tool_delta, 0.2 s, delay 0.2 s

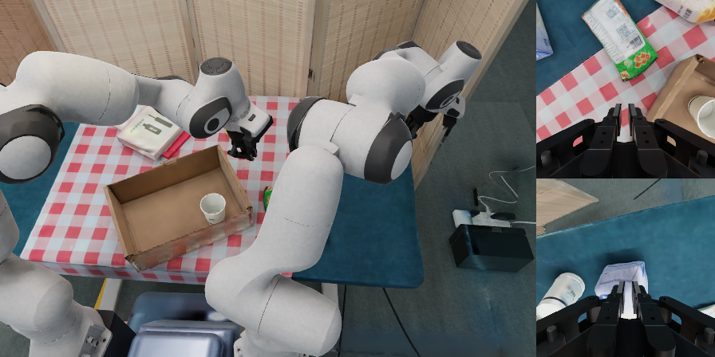R 402 899 802, -19 98 6, -33 0 -94, 10. L -52 874 715, 19 98 6, -58 16 -80, 10. Camera 1065, 0 81 58, 100 0 0

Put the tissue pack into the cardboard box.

R502496502499499498499 L513434523510501491501
